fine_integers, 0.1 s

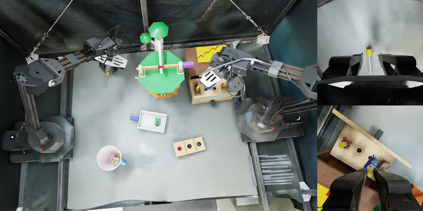R 166 -257 131, -4 -2 -100, -60 80 0, 11. L 304 204 37, -4 25 -97, -31 -92 -23, 27. Camera -184 -12 1019, 28 -1 -96, -9 -100 -1
16560,-25667,13069,9844,-29386,142,1119,30384,20450,3695,-28618,4488,1098,2713

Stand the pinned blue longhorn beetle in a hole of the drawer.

16539,-25763,12012,10020,-29130,314,0,30384,20446,3686,-28611,4517,1102,2816
